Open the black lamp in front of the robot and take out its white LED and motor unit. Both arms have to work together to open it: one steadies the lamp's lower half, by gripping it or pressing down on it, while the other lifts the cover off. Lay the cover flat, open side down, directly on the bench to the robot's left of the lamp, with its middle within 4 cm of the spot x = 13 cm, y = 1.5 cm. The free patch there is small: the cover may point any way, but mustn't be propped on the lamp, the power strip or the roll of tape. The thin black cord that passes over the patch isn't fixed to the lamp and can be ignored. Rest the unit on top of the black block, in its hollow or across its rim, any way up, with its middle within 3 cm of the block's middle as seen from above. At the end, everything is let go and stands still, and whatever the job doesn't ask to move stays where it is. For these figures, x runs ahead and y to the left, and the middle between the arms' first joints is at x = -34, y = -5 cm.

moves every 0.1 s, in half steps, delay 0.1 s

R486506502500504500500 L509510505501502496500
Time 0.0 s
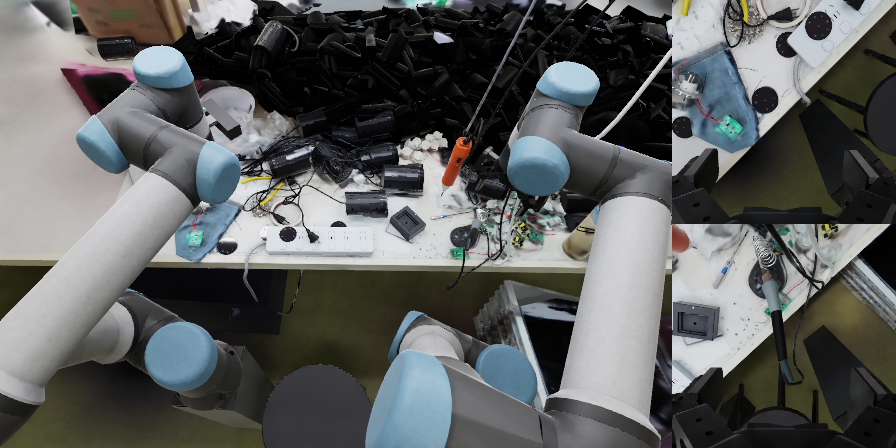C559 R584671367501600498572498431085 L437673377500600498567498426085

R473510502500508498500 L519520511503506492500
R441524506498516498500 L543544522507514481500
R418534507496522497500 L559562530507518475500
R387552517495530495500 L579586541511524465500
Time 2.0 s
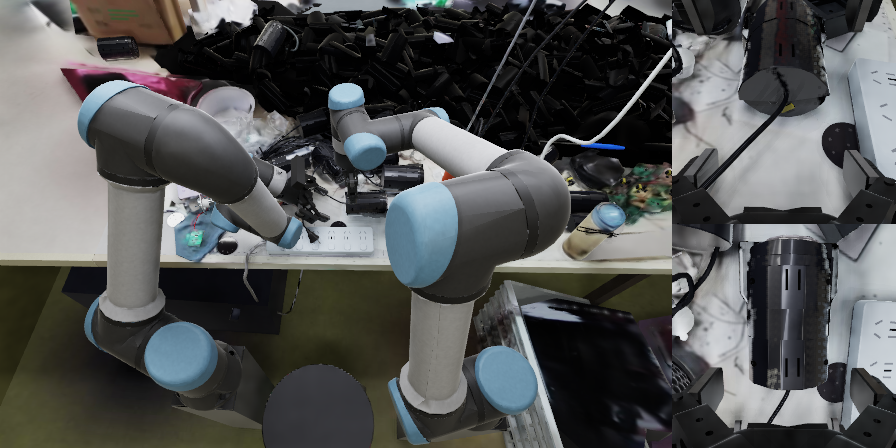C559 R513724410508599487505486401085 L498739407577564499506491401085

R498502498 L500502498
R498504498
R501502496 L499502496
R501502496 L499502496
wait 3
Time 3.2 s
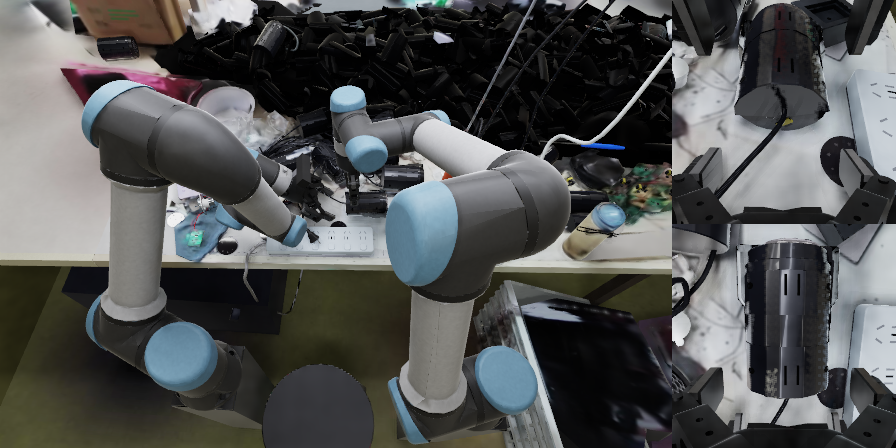C559 R515726409508599487505486401085 L502738407577564496505488401080

R517536496 L536514503
R508538497 L524518499
R507536495 L518514500
R504528497 L508506501
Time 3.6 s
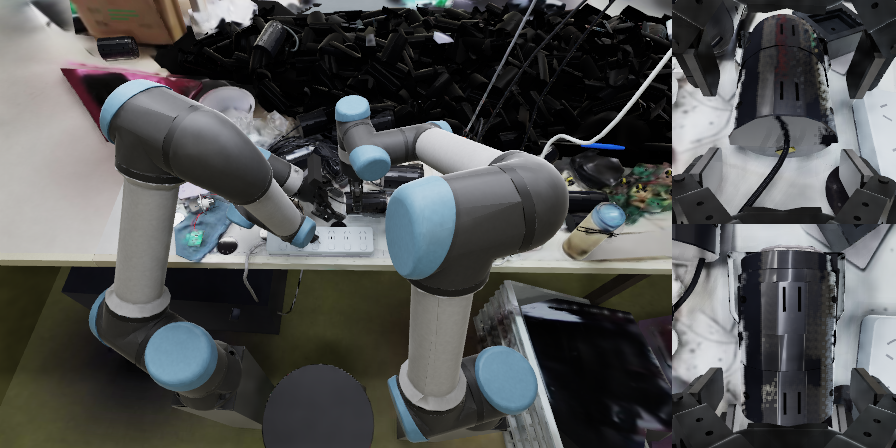C559 R517732409508599487505486401085 L509740407577563495505486401080

R504520497 L504502503
R504512501
R504508501
R504504501
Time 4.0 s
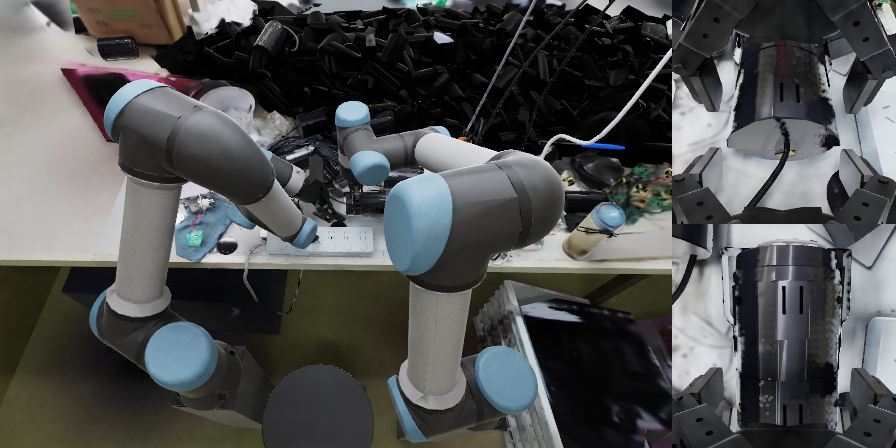C559 R517735408508599487505486401085 L509740407577563495505486401080

hold
hold
hold
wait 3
R500500500500500500467 L502502500
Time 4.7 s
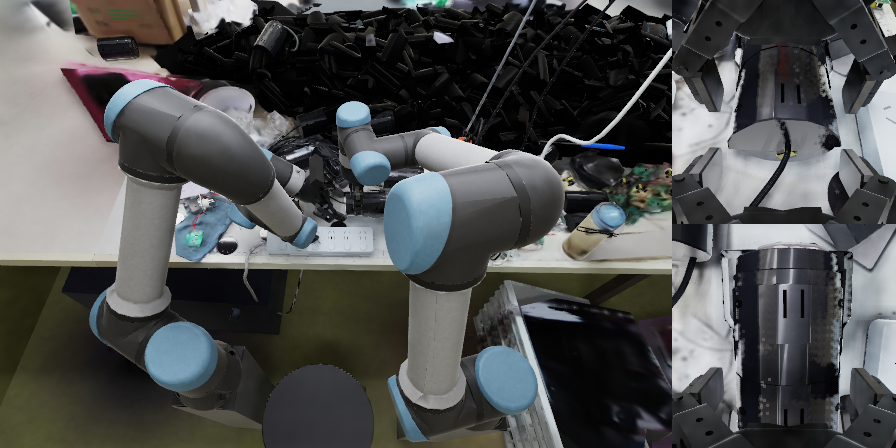C559 R518735408508599486504486401085 L509740407577563495505486401080

R500502500500500500467 L504502501
R500502500500500500469 L504500501500500500472
R500500500500500500484 L502498500500500500472
R500500500500500500485 L502500500500500500473
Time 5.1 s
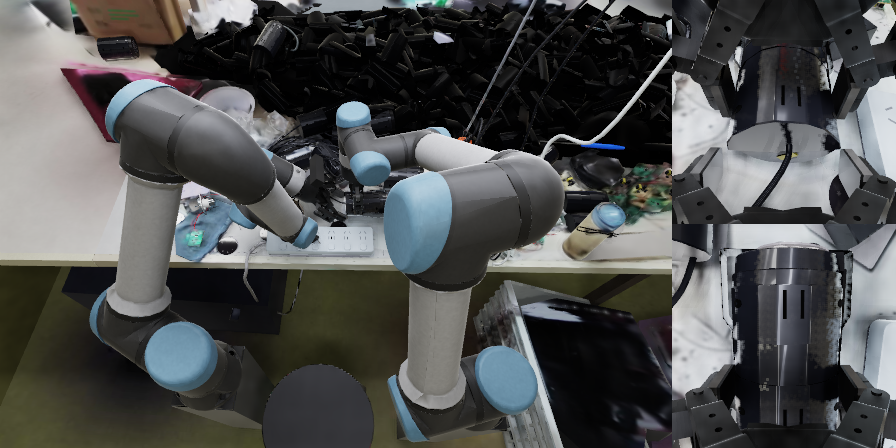C559 R518735408508599486504486401067 L510740408577563495505486401072

R500500500500500500485 L500498500500500500487
L497494496500502502489
L499494496500502500489
L500500500500500500489
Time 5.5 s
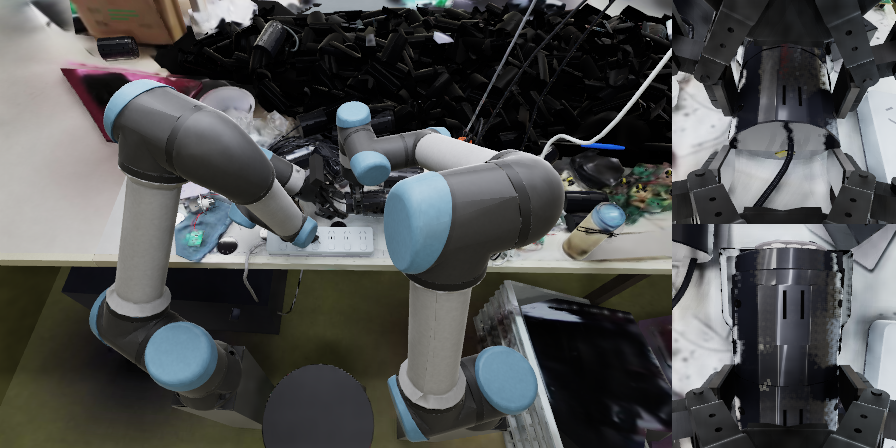C559 R518735408508599487504486401067 L509740408577563495505486401062

L500500500
hold
L498498498
hold
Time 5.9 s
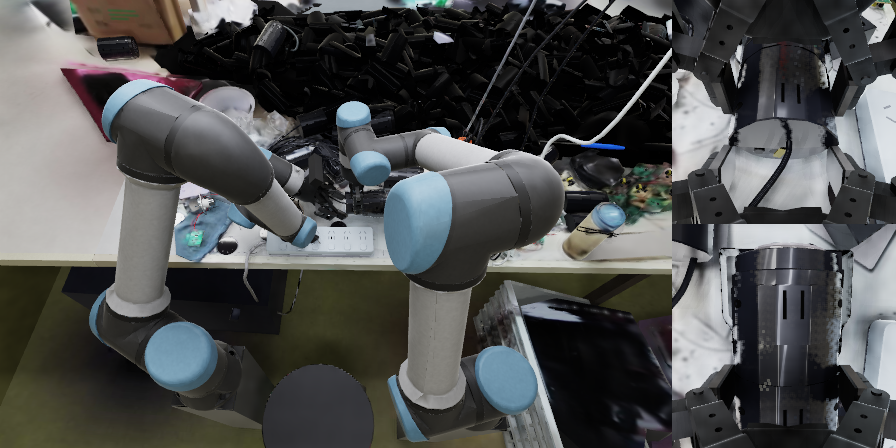C559 R518735408508599487504486401067 L509740408577564495505486401062

hold
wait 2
R500494500
R500490500
R500484500
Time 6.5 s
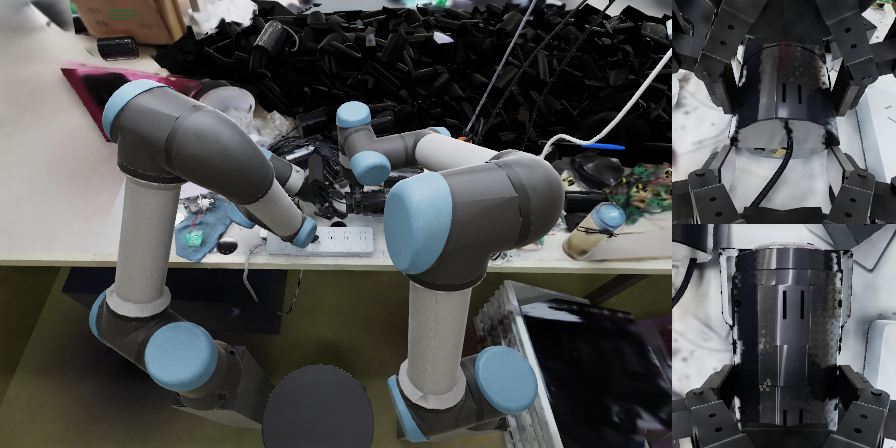C559 R518735408508599486504486401067 L509740408577564495505486401062

R500480502
R499482504
R499488506
R499490508
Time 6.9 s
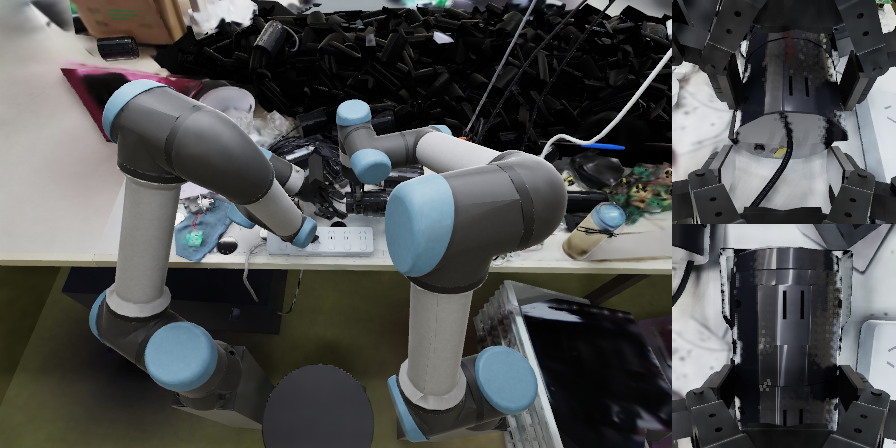C559 R518734408508599486504485401067 L509740408577564495505486401062

R499490508
R499492506
R499492506
R499494504
R499496504
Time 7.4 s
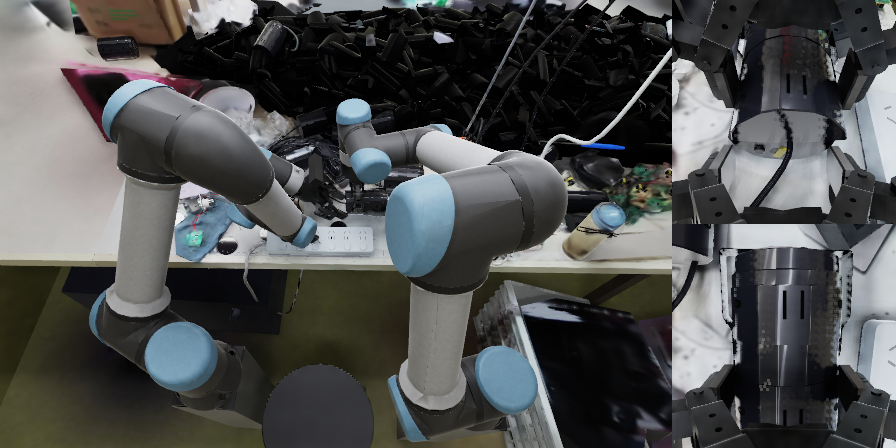C559 R518733408508599486504486401067 L509740408577564495505486401062

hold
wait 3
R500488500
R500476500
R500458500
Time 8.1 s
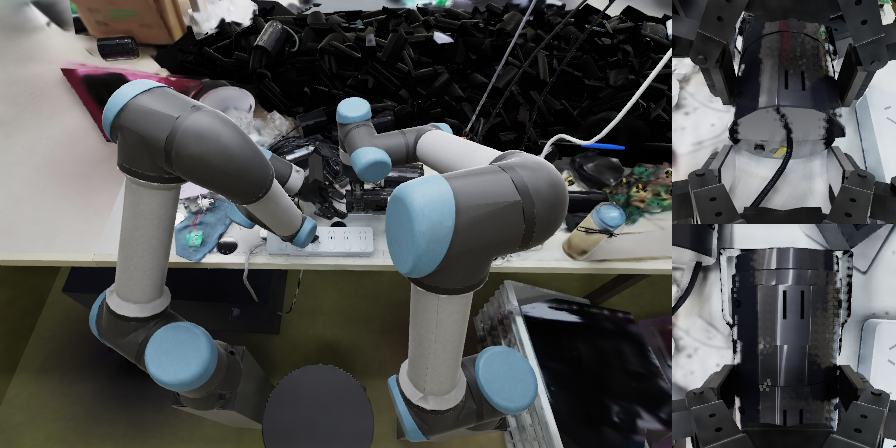C559 R518732408508599486504486401067 L509740408577564495505486401062

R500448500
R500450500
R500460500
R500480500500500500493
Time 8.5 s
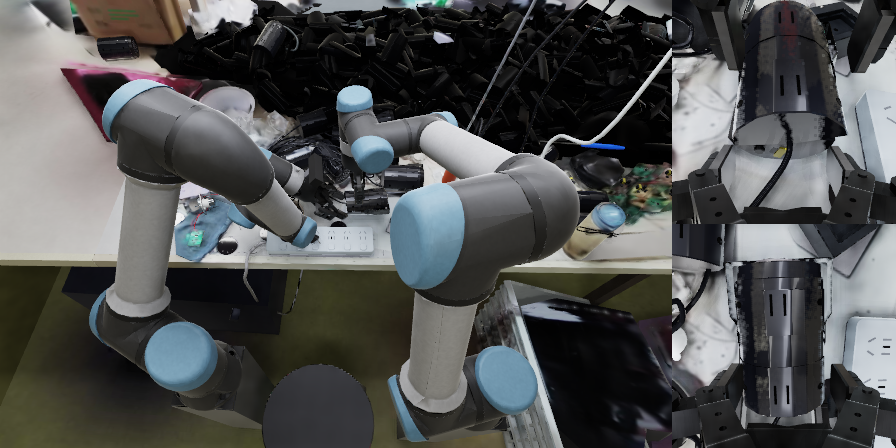C559 R518724408508599486504486401054 L509740408577564495505486401062

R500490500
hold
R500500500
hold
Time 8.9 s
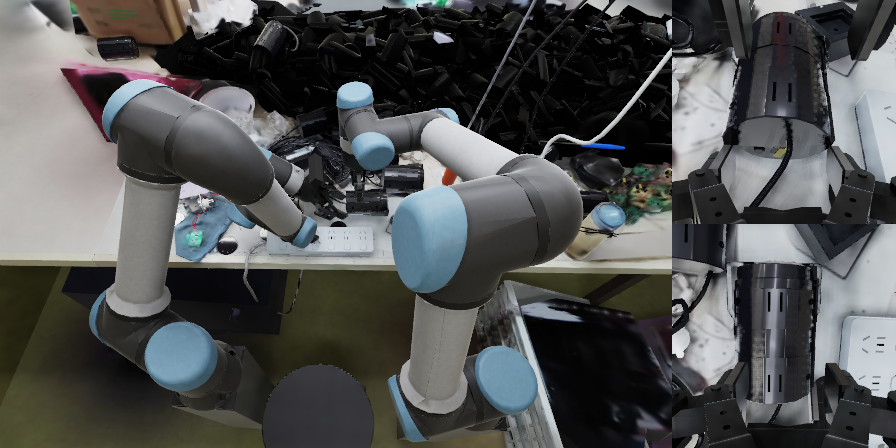C559 R518722408508599486504486401052 L509740408577564495505486401062

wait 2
R499502504496500499529
R499502510494502501529
R496510516490502501527
R495516520488502502515
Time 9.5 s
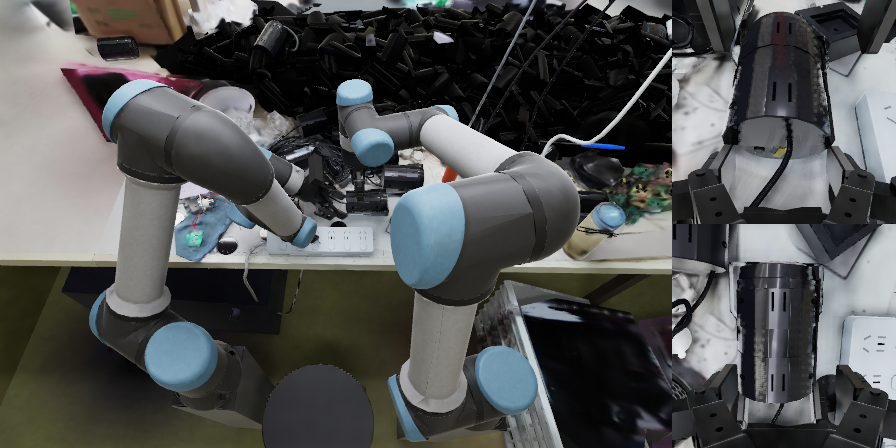C559 R518722410508598484504484401072 L509740408577564495505486401062

R496530512488502500500
R499540504492502501500
R501550492
R502554488
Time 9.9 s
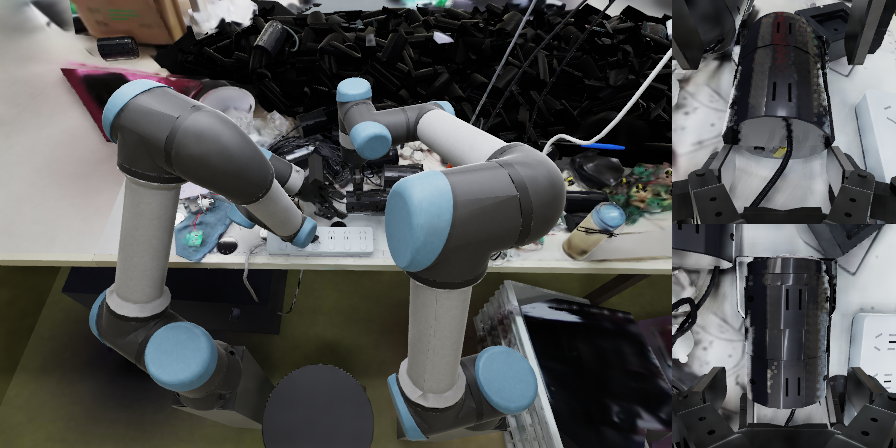C559 R518726412507597479503478402081 L509740408577564495505486401062

R502552486
R502548486
R501534490
R501522492
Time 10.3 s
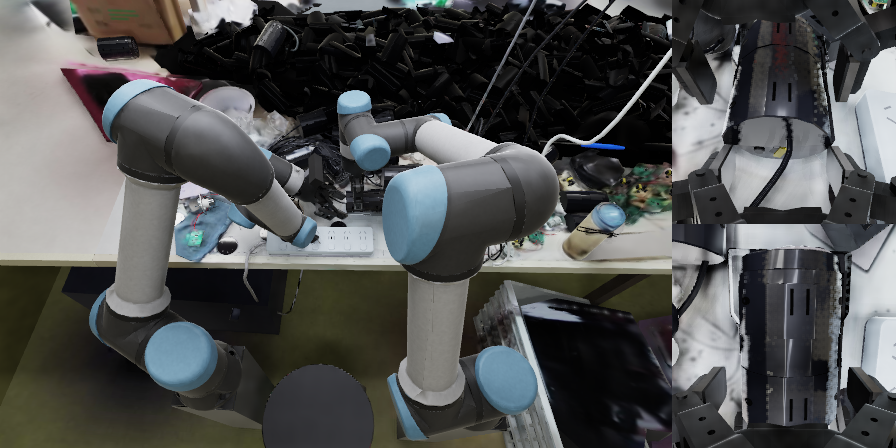C559 R518734410507597479503478402081 L509740408577564495505486401062

R501512494
R501510494
R501508494
R501508494
R499508494
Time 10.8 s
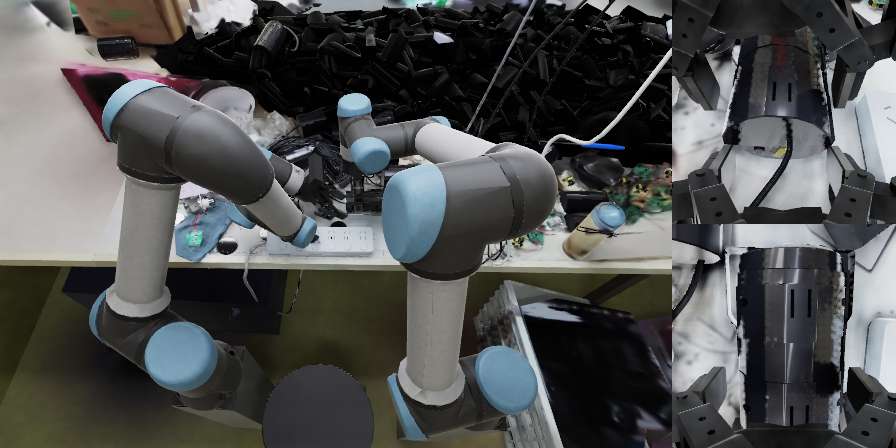C559 R518735410507597479503478402081 L509740408577564495505486401062

R499506496
hold
hold
hold
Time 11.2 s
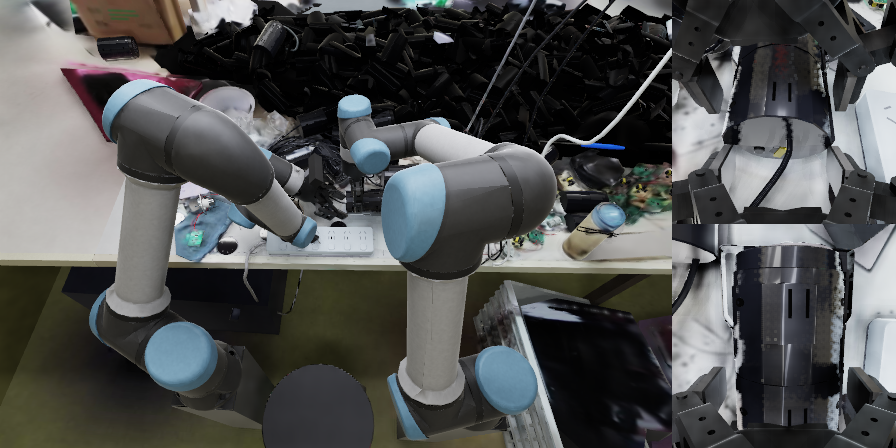C559 R518736410507597478503478403081 L509740408577564495505486401062

hold
R500500500500500500471
R500500500500500500471
R500500500500500500473
R500500500500500500485
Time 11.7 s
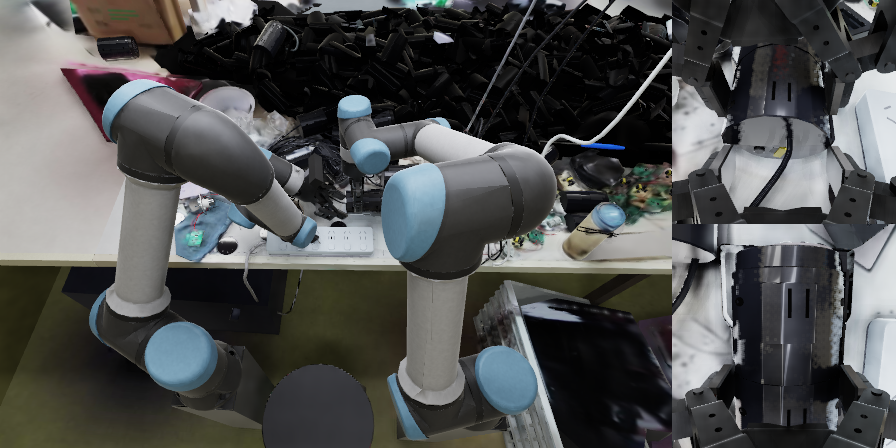C559 R518736410507597478503478403068 L509740408577564495505486401062

R500500500500500500484
R500500500500500500484
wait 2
R500494500
R500488500
R500474500
R500464502
R499452504
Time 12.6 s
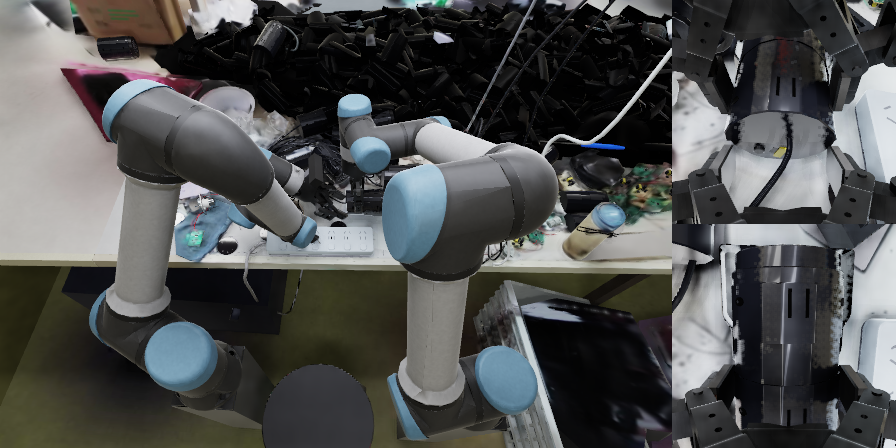C559 R518734409507597477503477403068 L509740408577564495505486401062

R499448504
R499446506
R499450506
R499460506
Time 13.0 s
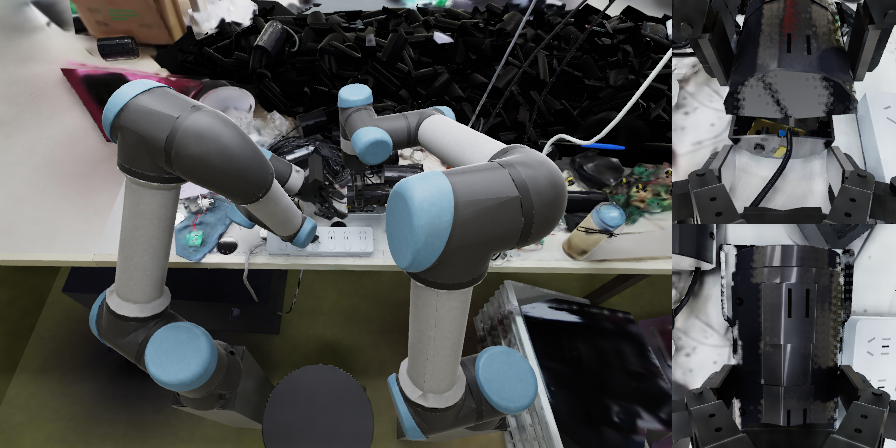C559 R518727409507597477503477403068 L509740408577564495505486401062

R499468506
R499480506
R499484506
R499490504
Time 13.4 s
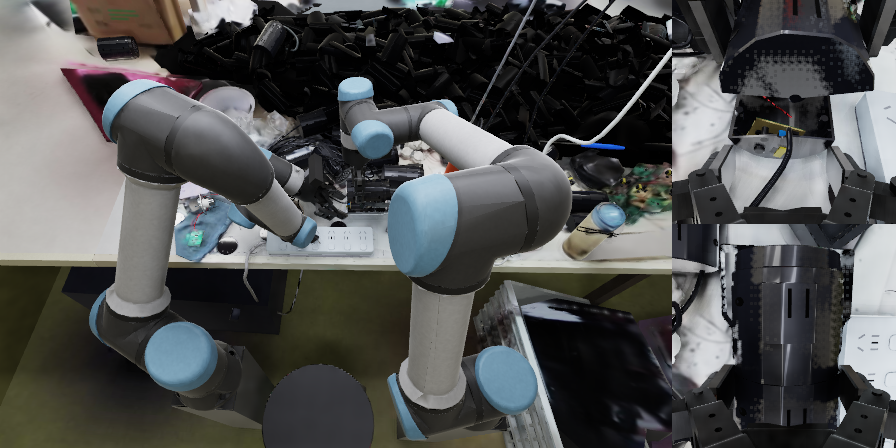C559 R518723409507597477503477403068 L509740408577564495505486401062

R499490504
R499490504
R499490504
R499494504
R500496502
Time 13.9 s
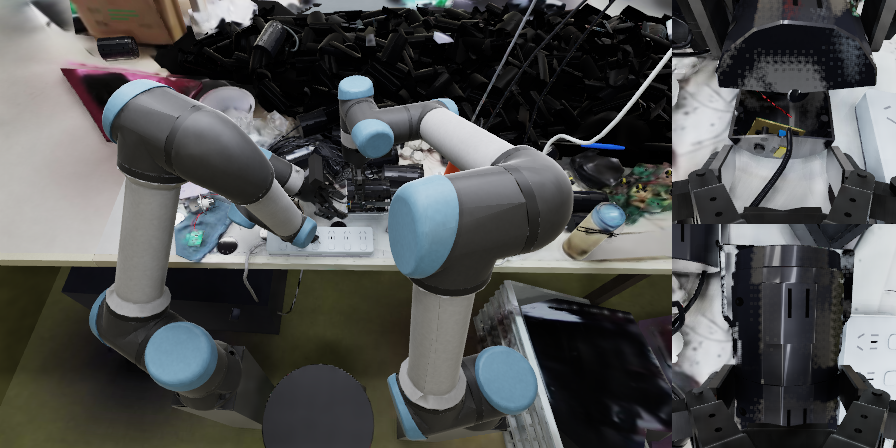C559 R518722409507597478503477403068 L509740408577564495505486401062

hold
hold
hold
hold
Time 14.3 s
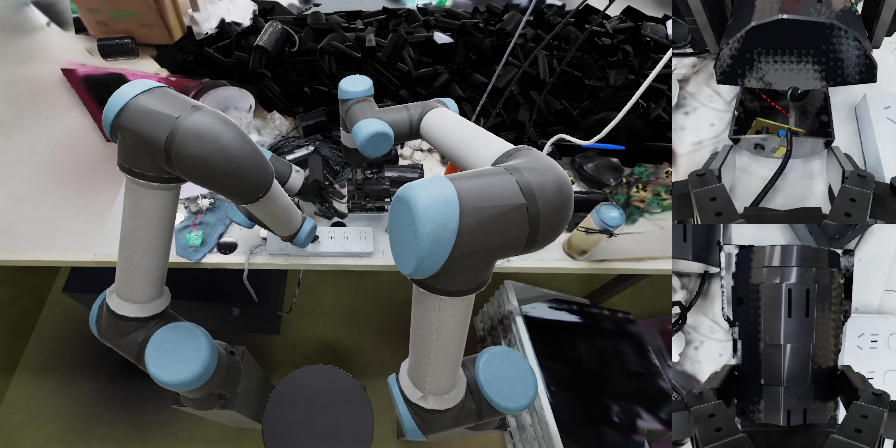C559 R518722409507597478503478403068 L509740408577564495505486401062

L500498500500500500520
L500498500500500500520
L490490501500500500520
R498500500 L478482499500500500511
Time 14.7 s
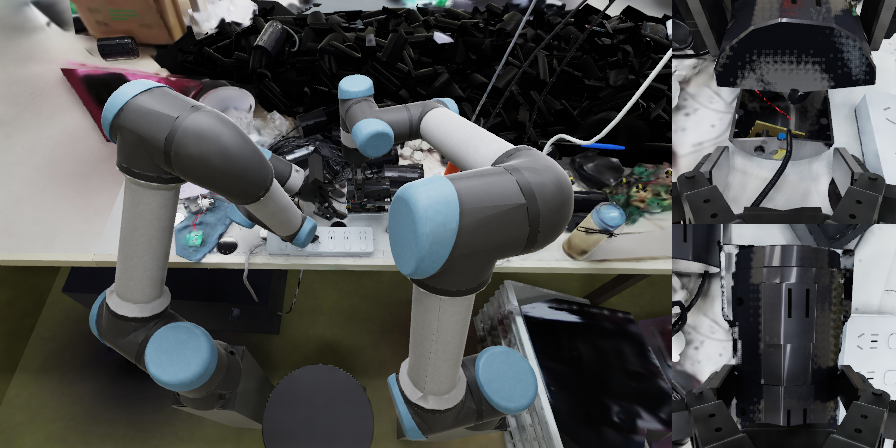C559 R518722409507597478503478403068 L509739408577563495505486401076

R490502503502518498490 L444456498
R481504506502534498490 L418438495
R466506510507562495490 L390424491504496503500
R456508512507576495490 L381424488505494505500
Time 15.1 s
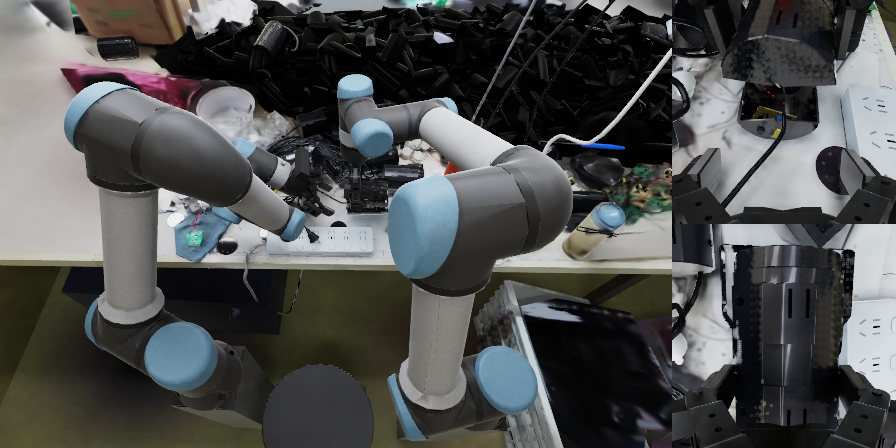C559 R516722410505598479489479403068 L498731407577564496505487401082

R446510515511596491490 L377430483509492509500
R441512516511602491490 L381434482509492511500
R439512518512608489490 L388442481511490512500
R439514516511608491490 L389444483511490510500
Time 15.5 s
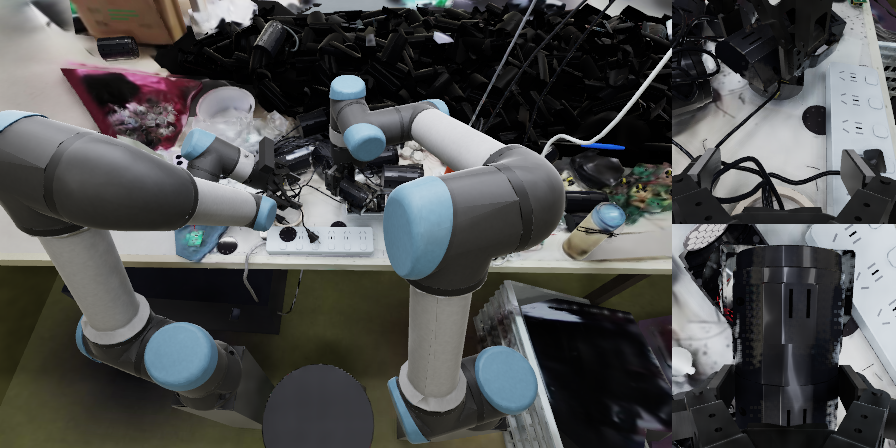C559 R507723413499599485436487424068 L477718405573568503510493401082

R444522515511602491490 L401452485509490509500
R448532513509592493490 L413456484507492509500
R460552509507572493490 L443472488503496506500
R469566504505556495490 L463484493
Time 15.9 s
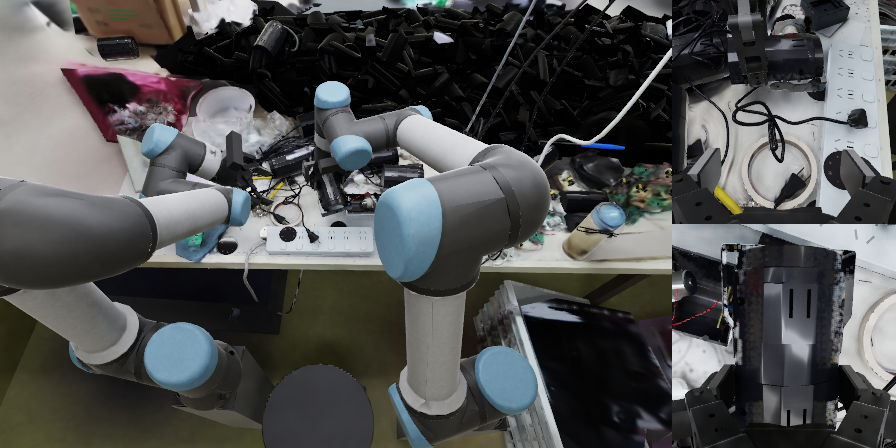C559 R497726416496600493403495476068 L460709402569571511516499401082

R484572500503530496490 L486496498
R492572497500514498490 L492498499
R501562496
R501552494
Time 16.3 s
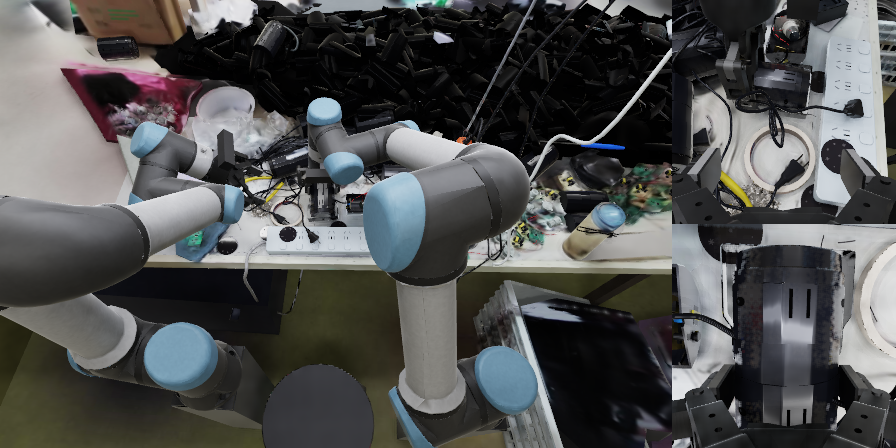C559 R494737418497600497400497495068 L457708401569572511516500401082

R501532494
R501522492
R501512494
R501512494
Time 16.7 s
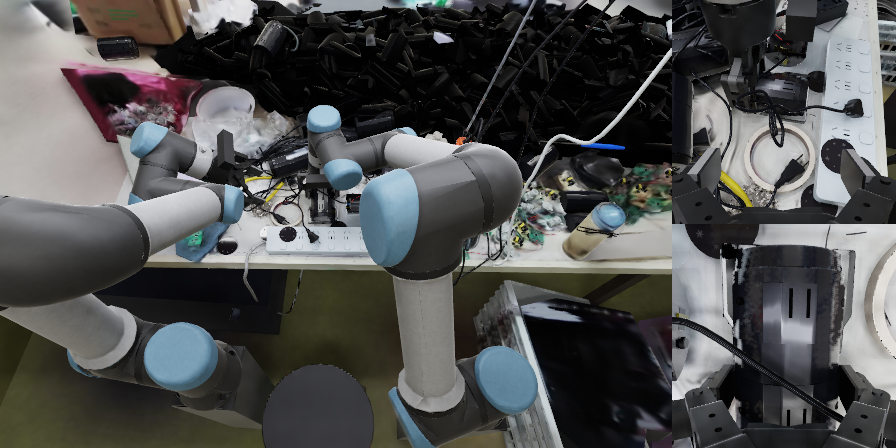C559 R494741418497600497400497495068 L457708401569572511516499401082

R501510494
R501508494
R501508494
R501508494
R501506496
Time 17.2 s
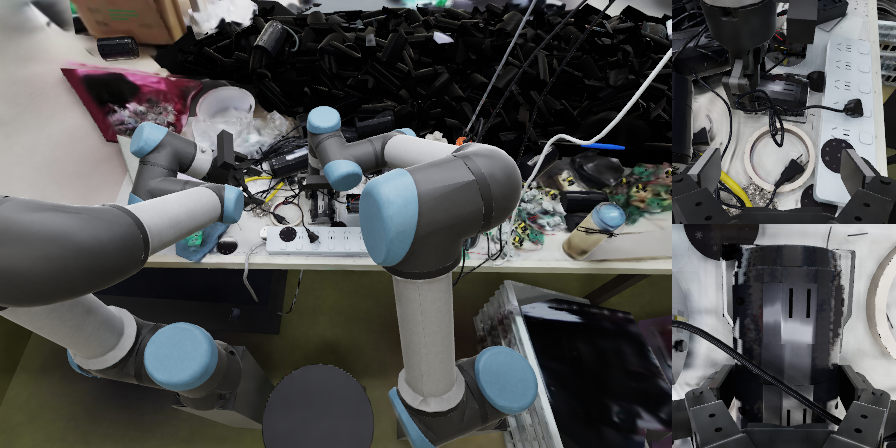C559 R494742417497600496400497495068 L457708401569572511516499401082

R500504498
hold
hold
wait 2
R500500500500500500514
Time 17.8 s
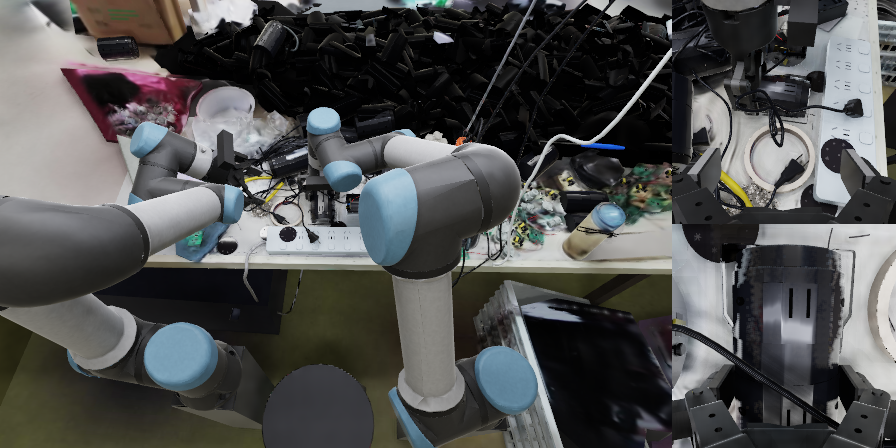C559 R494742417498600496400497495068 L457708401569572511516499401082

R500498500500500500512
R500478500500500500512
R500458500
R502424500500496502500
